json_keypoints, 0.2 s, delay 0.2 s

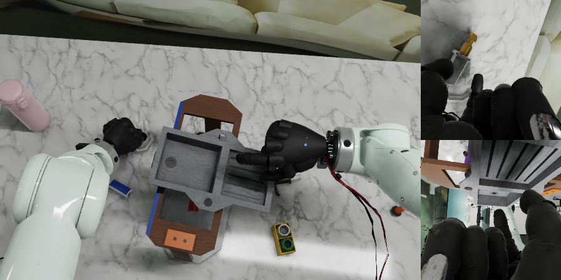R 415 -92 310, -53 58 -61, -47 -81 -36, 36, tips 10 -126 190, 9 -169 188, -10 -138 116, 10 -132 107, 20 -121 92. L 544 234 41, 12 22 -97, 87 -49 0, 40, tips -9 130 194, -5 180 199, -10 135 108, 3 134 100, 19 124 93. Camera 168 -31 1122, 34 3 -94, 8 -100 0
{"right": {"points": [479.0, -161.7, 383.4, 428.2, -69.2, 319.8, 401.9, -114.2, 299.8], "thumb": [10.2, -126.1, 190.3], "index": [9.1, -169.3, 187.9], "middle": [-10.3, -138.0, 115.9], "ring": [10.5, -132.5, 107.2], "little": [20.1, -121.2, 92.2]}, "left": {"points": [529.7, 208.1, 157.4, 570.3, 219.7, 41.2, 517.9, 248.9, 41.3], "thumb": [-9.1, 129.8, 193.9], "index": [-4.8, 179.7, 198.6], "middle": [-9.7, 134.7, 108.2], "ring": [3.0, 134.0, 100.4], "little": [19.4, 123.8, 92.5]}}

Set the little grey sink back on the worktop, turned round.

{"right": {"points": [478.2, -109.8, 390.8, 419.8, -35.2, 312.1, 403.1, -84.9, 296.5], "thumb": [10.2, -125.9, 190.4], "index": [8.8, -169.9, 188.2], "ring": [10.4, -132.5, 107.1]}, "left": {"points": [529.6, 208.2, 157.5, 571.4, 219.1, 41.3, 516.9, 249.6, 41.3], "thumb": [-8.4, 130.1, 193.8], "index": [-4.2, 179.0, 198.4]}}
